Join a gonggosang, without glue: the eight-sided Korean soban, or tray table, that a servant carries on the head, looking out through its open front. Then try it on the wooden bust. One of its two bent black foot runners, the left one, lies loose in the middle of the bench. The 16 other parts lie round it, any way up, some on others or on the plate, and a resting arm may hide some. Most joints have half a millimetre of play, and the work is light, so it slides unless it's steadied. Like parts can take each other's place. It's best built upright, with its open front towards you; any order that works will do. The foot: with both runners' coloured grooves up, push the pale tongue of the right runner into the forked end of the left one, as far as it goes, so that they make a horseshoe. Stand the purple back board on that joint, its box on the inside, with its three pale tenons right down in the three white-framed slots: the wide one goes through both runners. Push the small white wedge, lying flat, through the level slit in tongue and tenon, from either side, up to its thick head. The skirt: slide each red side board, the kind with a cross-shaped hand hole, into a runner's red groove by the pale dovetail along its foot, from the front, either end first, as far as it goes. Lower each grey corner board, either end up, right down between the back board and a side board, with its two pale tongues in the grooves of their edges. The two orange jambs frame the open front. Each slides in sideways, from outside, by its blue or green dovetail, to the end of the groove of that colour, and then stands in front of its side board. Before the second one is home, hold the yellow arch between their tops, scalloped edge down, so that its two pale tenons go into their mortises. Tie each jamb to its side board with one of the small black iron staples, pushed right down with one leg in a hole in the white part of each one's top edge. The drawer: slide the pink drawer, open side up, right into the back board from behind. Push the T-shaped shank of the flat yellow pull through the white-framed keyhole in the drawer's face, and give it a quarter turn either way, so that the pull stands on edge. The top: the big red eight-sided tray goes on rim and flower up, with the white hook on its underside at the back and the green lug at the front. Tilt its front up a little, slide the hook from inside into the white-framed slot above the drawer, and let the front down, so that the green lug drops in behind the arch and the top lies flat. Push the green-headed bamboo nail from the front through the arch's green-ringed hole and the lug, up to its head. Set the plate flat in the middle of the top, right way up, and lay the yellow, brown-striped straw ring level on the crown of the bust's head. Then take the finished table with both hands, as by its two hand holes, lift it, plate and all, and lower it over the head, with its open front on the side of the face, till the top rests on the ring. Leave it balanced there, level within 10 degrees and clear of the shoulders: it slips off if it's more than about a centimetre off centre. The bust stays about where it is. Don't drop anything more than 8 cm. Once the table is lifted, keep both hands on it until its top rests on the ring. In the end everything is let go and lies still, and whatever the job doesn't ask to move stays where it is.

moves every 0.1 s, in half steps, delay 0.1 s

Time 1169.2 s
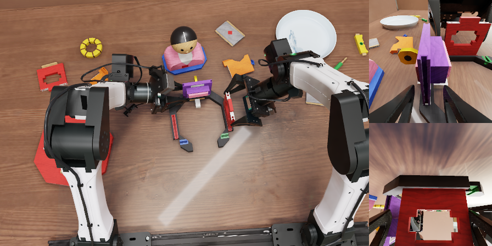C571 R528701328431572491517504402092 L495701338595530509509500400036

R513470506507502501500 L460466515515500497500
R512462507509498502500 L459464513518500497500
R513454506510498500500 L456462514521502496500
R520450511512498502500 L441472507516492502540
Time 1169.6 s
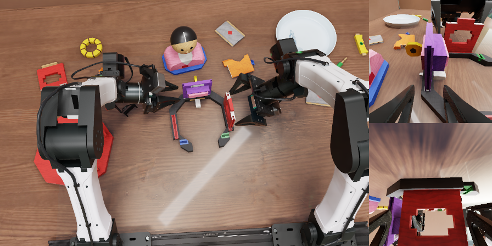C571 R531700328431572490516501401092 L489699338595530509510496401036

R523446510512498502500 L428486501514484508540
R517452511514496501500 L438492494507484508531
R512448502510498500500 L433478503510484510513
R510444490503498500500 L429458518517484511506
